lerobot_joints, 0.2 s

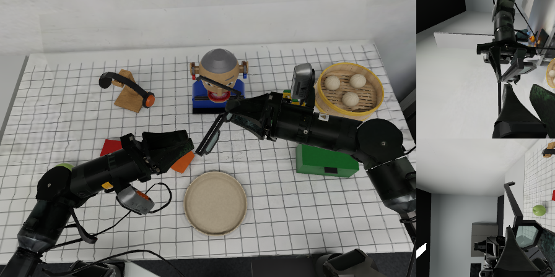R joints 18 69 -72 75 52 9, 261 -41 437, 37 92 -13, 5 -16 -99, 31. L joints -15 60 -50 76 -61 12, 207 50 429, 28 -94 17, 2 -17 -98, 26. Camera 4 3 857, 44 1 -90, -3 -100 -3
{"right_j1.pos": 18.4, "right_j2.pos": 69.1, "right_j3.pos": -71.6, "right_j4.pos": 74.9, "right_j5.pos": 51.6, "right_j6.pos": 8.7, "right_grip.pos": 31, "left_j1.pos": -15.2, "left_j2.pos": 59.8, "left_j3.pos": -49.7, "left_j4.pos": 75.7, "left_j5.pos": -60.6, "left_j6.pos": 12.1, "left_grip.pos": 26}

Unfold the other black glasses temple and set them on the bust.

{"right_j1.pos": 18.1, "right_j2.pos": 69.3, "right_j3.pos": -71.4, "right_j4.pos": 75.3, "right_j5.pos": 52.9, "right_j6.pos": 8.7, "right_grip.pos": 20, "left_j1.pos": -15.2, "left_j2.pos": 59.8, "left_j3.pos": -49.7, "left_j4.pos": 75.7, "left_j5.pos": -60.6, "left_j6.pos": 12.0, "left_grip.pos": 26}
